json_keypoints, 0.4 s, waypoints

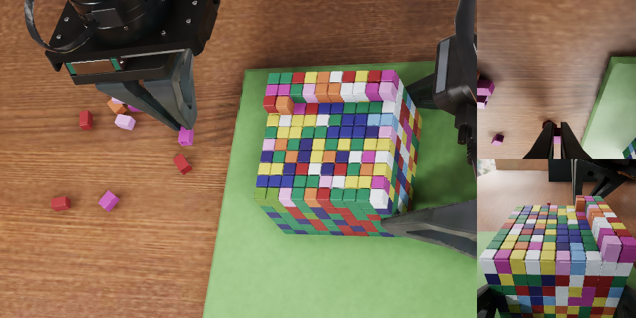R 326 10 28, -2 99 -14, 100 2 0, 81. L 360 172 30, -28 -3 -96, 8 -100 0, 6. Camera 25 -203 698, 37 41 -83, 18 -91 -37
{"right": {"points": [329.1, -108.9, 44.3, 276.0, 8.7, 28.1, 376.5, 11.1, 28.0]}, "left": {"points": [393.7, 175.3, 144.6, 360.7, 159.0, 29.7, 358.5, 185.0, 29.6]}}

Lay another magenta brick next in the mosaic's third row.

{"right": {"points": [329.2, -108.9, 44.5, 277.2, 8.8, 28.4, 375.5, 11.1, 28.2]}, "left": {"points": [361.4, 166.5, 195.4, 357.0, 153.7, 75.6, 355.3, 176.8, 75.4]}}
